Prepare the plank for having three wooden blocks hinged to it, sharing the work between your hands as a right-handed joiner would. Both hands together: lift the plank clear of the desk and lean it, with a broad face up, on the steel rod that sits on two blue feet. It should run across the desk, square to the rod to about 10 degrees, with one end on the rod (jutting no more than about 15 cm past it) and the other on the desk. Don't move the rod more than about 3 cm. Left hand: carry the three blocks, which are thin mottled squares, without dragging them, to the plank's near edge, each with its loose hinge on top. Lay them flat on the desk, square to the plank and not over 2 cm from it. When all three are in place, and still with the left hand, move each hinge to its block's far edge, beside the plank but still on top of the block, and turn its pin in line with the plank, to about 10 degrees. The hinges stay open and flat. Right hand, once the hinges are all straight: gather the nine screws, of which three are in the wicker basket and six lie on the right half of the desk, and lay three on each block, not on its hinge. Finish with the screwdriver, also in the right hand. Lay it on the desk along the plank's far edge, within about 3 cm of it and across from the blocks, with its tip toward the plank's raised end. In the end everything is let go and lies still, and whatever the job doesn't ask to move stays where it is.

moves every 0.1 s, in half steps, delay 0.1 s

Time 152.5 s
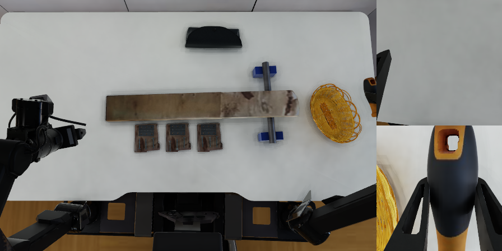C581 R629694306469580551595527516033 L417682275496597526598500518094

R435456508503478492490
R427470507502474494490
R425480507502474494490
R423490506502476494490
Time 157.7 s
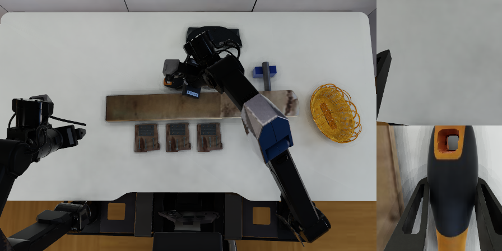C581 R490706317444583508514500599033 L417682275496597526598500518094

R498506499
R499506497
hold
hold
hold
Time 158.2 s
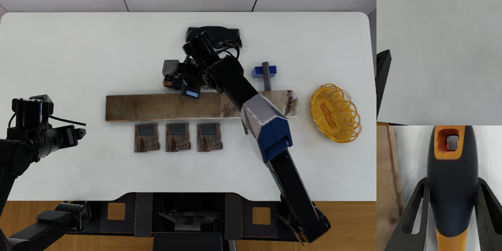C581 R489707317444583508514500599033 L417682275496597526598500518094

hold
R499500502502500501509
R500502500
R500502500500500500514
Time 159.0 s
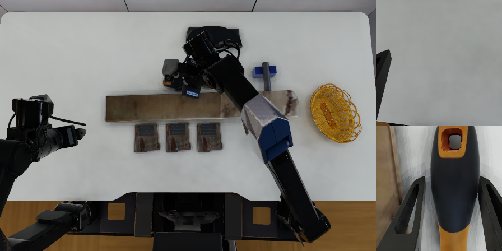C581 R490705316445583507514501599040 L417682275496597526598500518094

R536452500
R542438501502502501506
R540434500504502501506
R530436483504500501520
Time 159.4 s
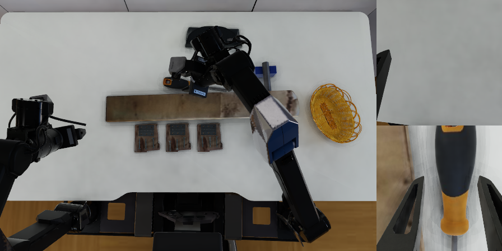C581 R495698315446584507514501599043 L417682275496597526598500518094

R522438470503500503517
R517438459501500503527
R516434457504500501519
R514434456504500501528
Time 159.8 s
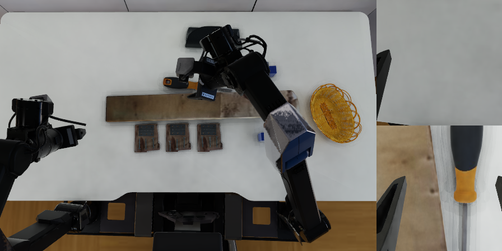C581 R500686309445583508514500599078 L417682275496597526598500518094

R513436452502500501519
R509458469502500501510
R504480489
hold
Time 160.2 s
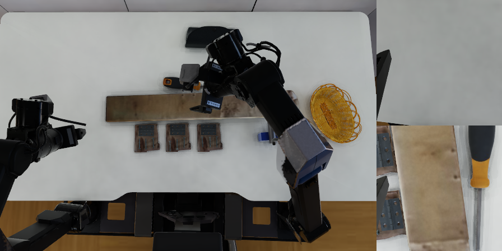C581 R501677303444582509514499599096 L417682275496597526598500518094

R503506499
R502506501
R500504500
hold
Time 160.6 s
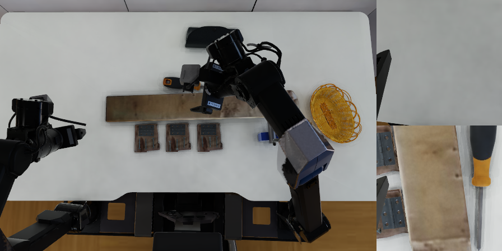C581 R502677303444583509514499599096 L417682275496597526598500518094

R500504500
hold
hold
hold
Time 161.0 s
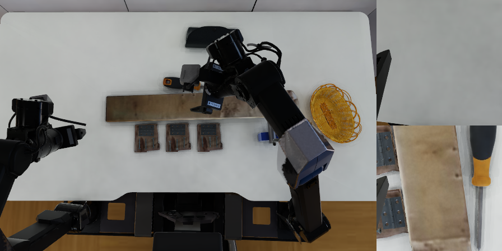C581 R502677303444583509514499599096 L417682275496597526598500518094

hold
hold
hold
hold
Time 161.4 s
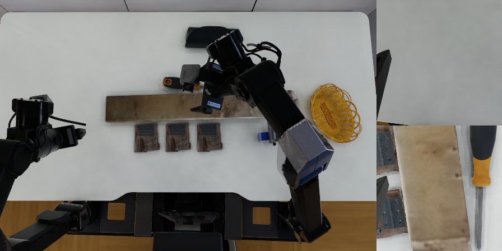C581 R502677303444583509514499599096 L417682275496597526598500518094

hold
hold
hold
hold
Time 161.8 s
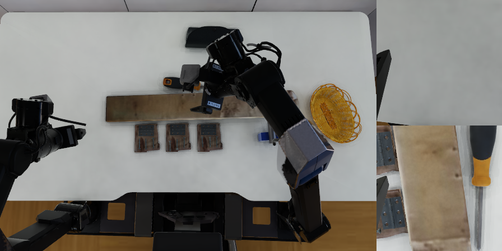C581 R502677303444583509514499599096 L417682275496597526598500518094

done
